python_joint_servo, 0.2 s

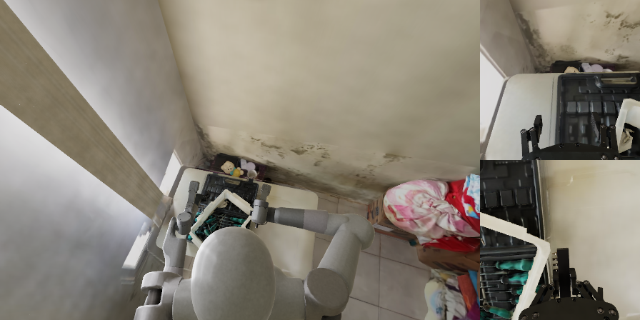R joints 61 34 -93 -109 138 -4 -80, 348 -85 133, 22 -5 -97, -23 -97 0, 15. L joints 12 12 4 -106 -7 37 -4, 472 221 140, 82 -11 -56, -15 -99 -2, 70. Camera 26 -4 1269, 49 1 -87, 1 -100 -1
right.servo_j([1.058, 0.601, -1.626, -1.897, 2.408, -0.077, -1.389])
right.gripper.move(0.015)
left.servo_j([0.209, 0.206, 0.071, -1.848, -0.125, 0.643, -0.069])
left.gripper.move(0.070)

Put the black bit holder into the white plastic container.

right.servo_j([1.166, 0.435, -1.704, -1.851, 2.468, -0.082, -1.390])
right.gripper.move(0.000)
